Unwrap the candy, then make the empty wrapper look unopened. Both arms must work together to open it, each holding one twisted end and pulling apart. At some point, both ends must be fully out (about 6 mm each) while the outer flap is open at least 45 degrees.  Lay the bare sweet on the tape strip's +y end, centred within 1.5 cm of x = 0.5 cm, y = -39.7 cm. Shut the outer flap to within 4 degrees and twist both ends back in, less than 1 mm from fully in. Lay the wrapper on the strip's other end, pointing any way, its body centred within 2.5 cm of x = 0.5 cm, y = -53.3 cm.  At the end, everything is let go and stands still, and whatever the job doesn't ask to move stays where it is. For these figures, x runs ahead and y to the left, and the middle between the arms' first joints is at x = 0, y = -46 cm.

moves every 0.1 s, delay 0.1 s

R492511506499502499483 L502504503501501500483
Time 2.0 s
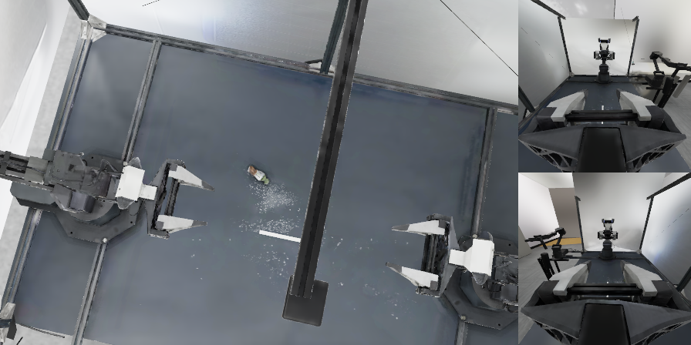C579 R561782272402491519519499598063 L478788292598499481481497402062

R492511506499502499483 L502510505501502502483
R487518511499504498491 L504517510504503503491
R491511509500503499500 L503516507506503503500
R487517513499504499500 L504521508507505504500
R490513511500504499500 L503516504505505503500
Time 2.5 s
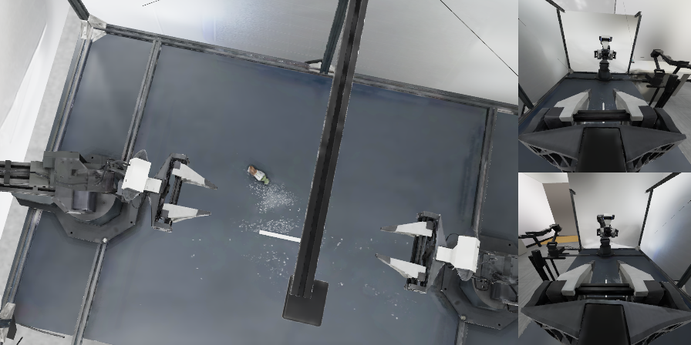C579 R557788275403494522522499597046 L480792295598503478479495402046

R486519514499505499500 L505521509505504504500
R482522516499505498500 L505524509505506505500
R479528518499506498500 L506528513504506506500
R485518514500505499500 L504520511502504504500
R485516514500505500500 L504520509502505504500
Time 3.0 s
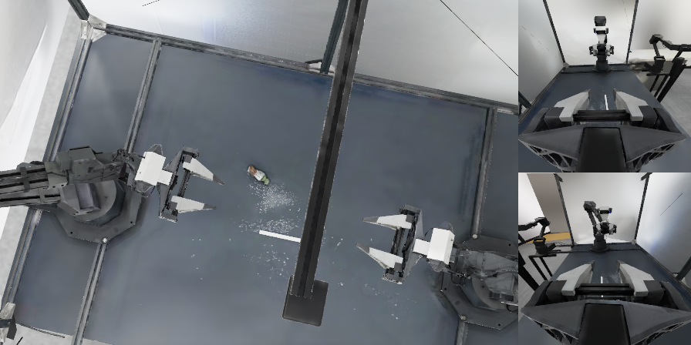C579 R551798280404499528528500596046 L482801299596510472472500404046

R481518516499505500500 L505524509502506505500
R477521519499506499500 L506527514503506505500
R483512515500505500500 L505516511502504503500
R484513515500505501500 L506514511503504502500
R481516517500505500500 L508518512504505503500
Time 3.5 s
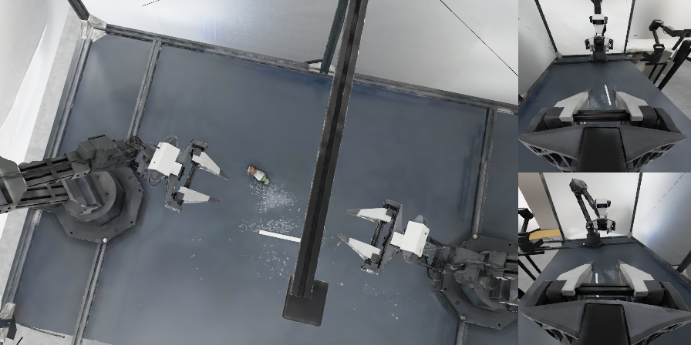C579 R543810286407504536536501593046 L483813304592520465465498406046

R477520520500506500500 L509522515504505504500
R483512515500505501500 L507514512503504502500
R483513515500505501500 L507514512503504502500
R480515517500505500500 L508518514504505503500
R477519519500506500500 L509522516504505504500
